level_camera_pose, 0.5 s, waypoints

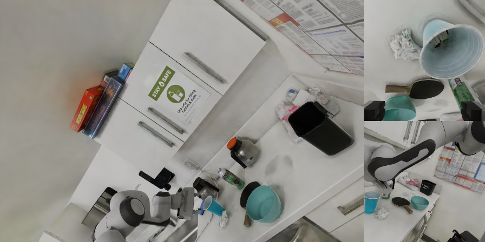R -489 479 967, 60 78 -15, 36 -11 93, 78. Camera 659, -14 10 99, 58 82 0
R378620492560578485536489593078

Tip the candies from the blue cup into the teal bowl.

R375630494561578486536489593041
